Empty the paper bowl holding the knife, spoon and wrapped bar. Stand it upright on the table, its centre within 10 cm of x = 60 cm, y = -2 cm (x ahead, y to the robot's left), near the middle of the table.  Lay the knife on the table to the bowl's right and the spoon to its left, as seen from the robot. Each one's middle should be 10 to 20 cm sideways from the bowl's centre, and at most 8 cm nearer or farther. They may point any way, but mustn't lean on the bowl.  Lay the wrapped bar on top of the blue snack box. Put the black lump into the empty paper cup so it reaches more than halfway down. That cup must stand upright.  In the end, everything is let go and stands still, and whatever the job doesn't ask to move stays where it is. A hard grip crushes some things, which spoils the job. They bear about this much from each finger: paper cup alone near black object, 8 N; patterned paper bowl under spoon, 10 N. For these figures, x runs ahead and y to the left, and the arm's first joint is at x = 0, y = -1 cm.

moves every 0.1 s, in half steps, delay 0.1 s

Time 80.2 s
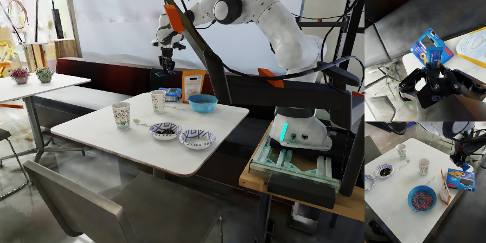C522 R475572627495597525565522427040e557485524

R491560541502482504490
R487564533504482504490
R486568527504482504490
R486564523504484504490
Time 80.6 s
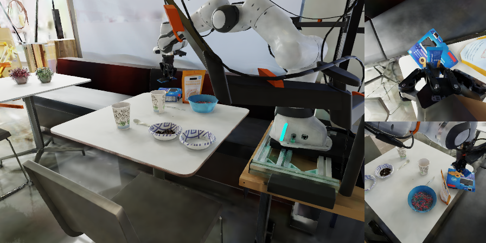C522 R476583632496597525570521431040e556492527

R486554519504486506490
R488542519502488506490
R489530517502488506490
R489520515502490506490
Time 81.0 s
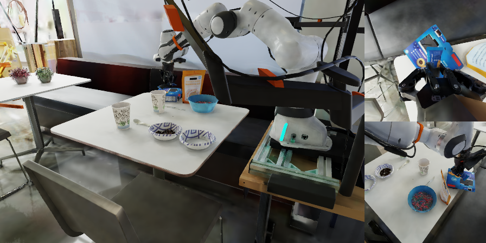C522 R476593632496596526573521435040e555498529

R489516515501492508490
R489514513501492508490
R489514513500492506490
R491514513500492506490
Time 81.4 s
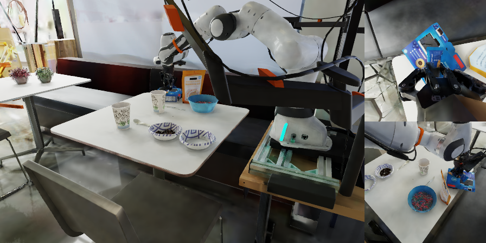C522 R476596633496596527574521436040e555500529

R491512513500492506490
R491506513500492506490
R489502513501494508490
R489498513501494508490
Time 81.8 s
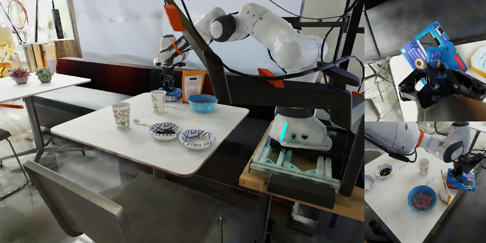C522 R476599632496596527574521437040e555501529

R491496513499494508490
R491496511499494508490
R491496511499494508490
R493496511500496506490
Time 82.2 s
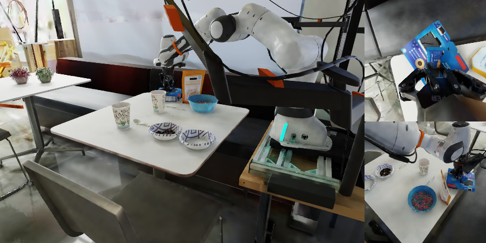C522 R475599633494596527575522438040e555502530

R495498508
R496500504
R494500500
R496502498
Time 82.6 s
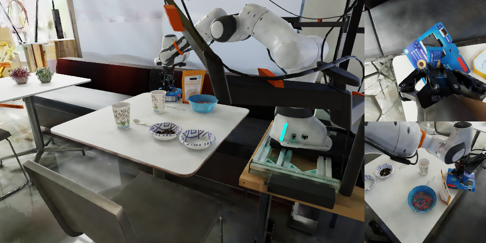C522 R475598635492596527575523439040e556502531

R496500496
R498500498
hold
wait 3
R500500498500500500516
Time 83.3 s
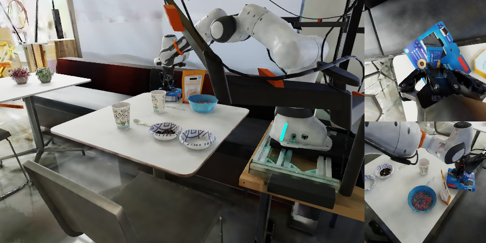C522 R474598635492596527575524439040e556502531

R500500498500500500516
R500500498500500500516
R502500498500500500509
hold
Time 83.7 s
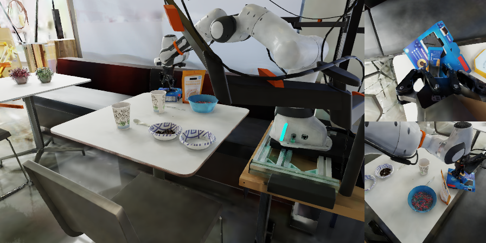C522 R474598634491596527575524439056e556502531

hold
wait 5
R502464498500506500500
R502428498498514500500
R502380494498530502500
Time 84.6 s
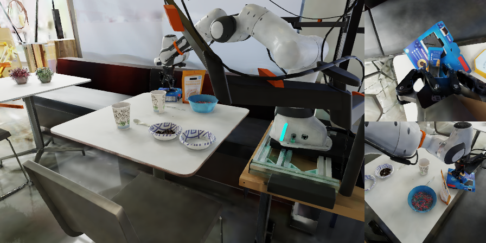C522 R474597635491596527575525438056e556501530

R505348486496544504500
R511338459494554504524
R519344433492558503524
R527386410492554503521
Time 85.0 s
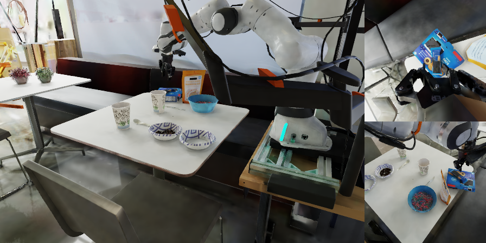C522 R473577634492596529561527426064e556492527

R534426396492548501511
R541456389492544499500
R541476407492534499500
R539486407494532500500
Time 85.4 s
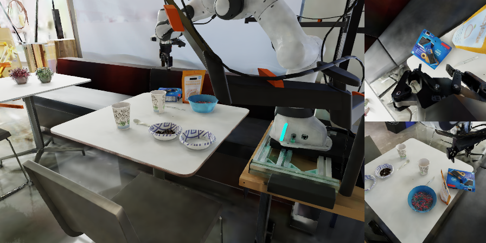C522 R474564622496596527543526413080e557478519

R540490405496534502500
R538492399498536502500
R531492412500530502500
R531490410500530502500
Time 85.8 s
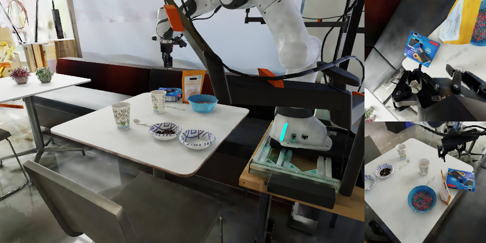C522 R477564610499597524529524407080e560469512

R533490406500532502500
R536490400500534502500
R531490416502528500500
R531488416502528500500
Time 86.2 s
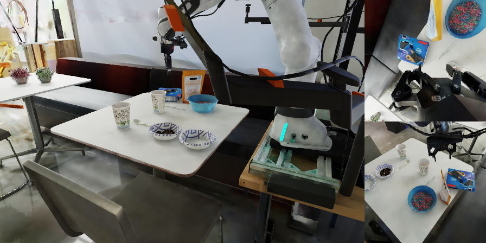C522 R480564597500598522514522403080e562462505

R533488414504530500500
R533490406504532500500
R530490422504526498500
R530488418504528500500
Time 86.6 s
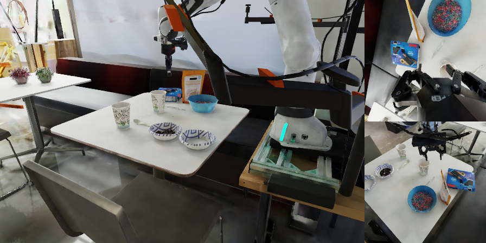C522 R482564585502598521500521402080e566456499

R530488418504530500500
R533488410504532500500
R528488426504526500500
R528486422504528500500
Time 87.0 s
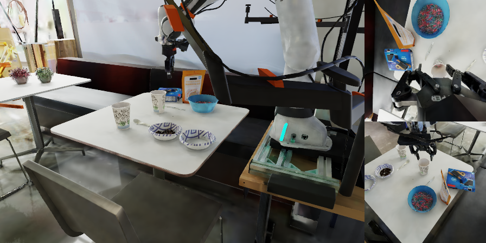C522 R485564572503598518486519403080e570452494

R528486420506530500500
R531488412506532500500
R526488426506526500500
R526486424506526500500
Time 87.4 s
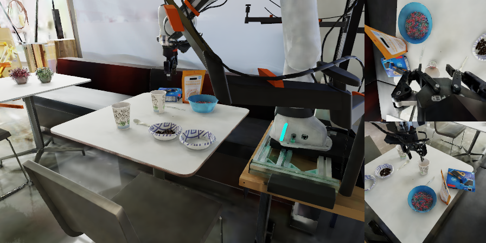C522 R487564560505598517471517406080e574448489

R528486422506528500500
R529486414504532500500
R526486428504526500500
R526486424504526500500
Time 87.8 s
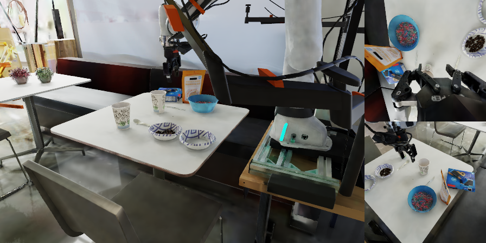C522 R489564548506599515458516411080e578445485

R526486420504528500500
R527486410504532500500
R524486424506526500500
R526486422506528500500
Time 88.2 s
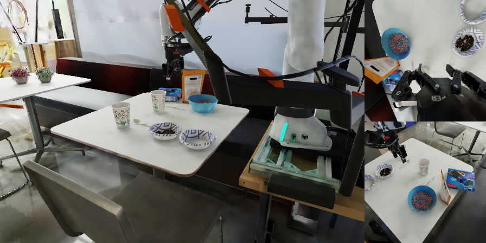C522 R491564536506599513445514417080e583443482

R528486420506530500500
R531486412504532500500
R526486428504526498500
R526484426504526498500
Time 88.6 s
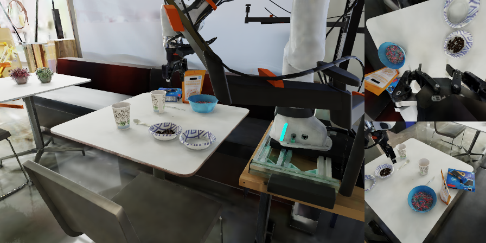C522 R494564523506599511434512426080e588441479

R528486420504530500500
R529486410502532500500
R526486422502528500500
R526486420502528500500
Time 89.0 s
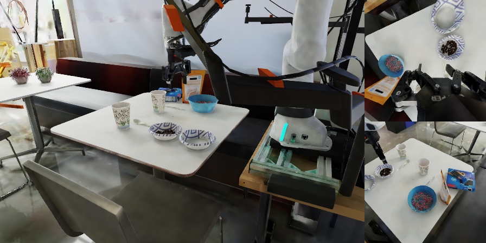C522 R496564512506599510424511436080e592440476

R527486416502530500500
R529486406500534500500
R526486422502528500500
R526486422502528500500
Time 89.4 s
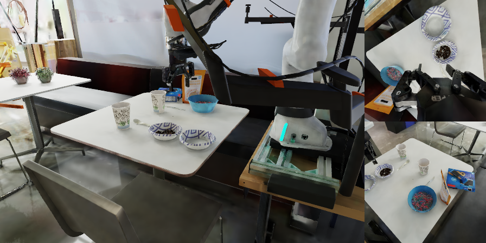C522 R498564500506599508416509447080e596439473

R528486418502532500500
R529488408500534500500
R526488424502528498500
R526486422502528500500
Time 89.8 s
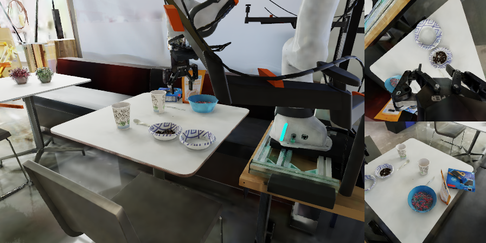C522 R501564487505600506409507459080e600439471

R526486420502532500500
R529488410502534500500
R526488426502528500500
R526494424502528500500
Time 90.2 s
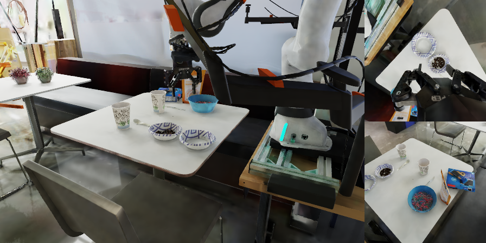C522 R503564475505600504404506473080e603438469

R524498422502530500500
R525504412502534502500
R520504427502528502500
R517520433502528502500
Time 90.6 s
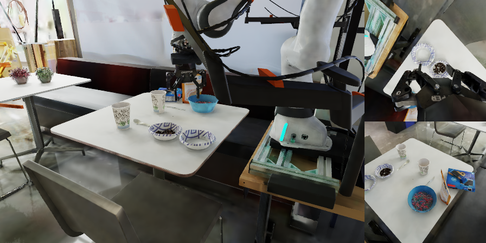C522 R506564463505600502401505486080e605438467

R515538439502532504500
R515552435502534504500
R512548445502528502500
R507562456502528500500
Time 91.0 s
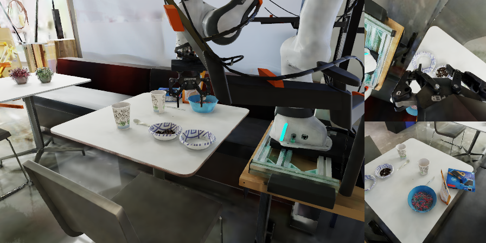C522 R508570454503600501400503501080e605438466

R502572468500530502500
R500580474500530502500
R500578480500526500500
R497568486502522500500
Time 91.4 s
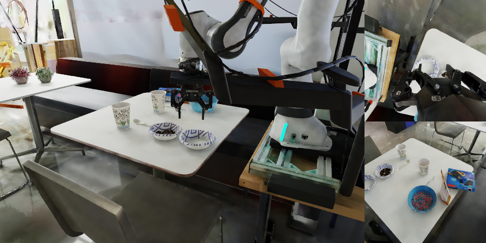C522 R510579449501600500401501515080e599439466

R495556492502518500500
R492546495504514500500
R492536497504512500500
R494530498504510500500
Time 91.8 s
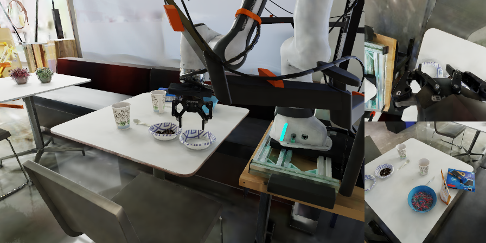C522 R510587448500600499403501525080e591440466

R494526498504508500500
R494524498504506500500
R494524498504506500500
R496522498502506500500
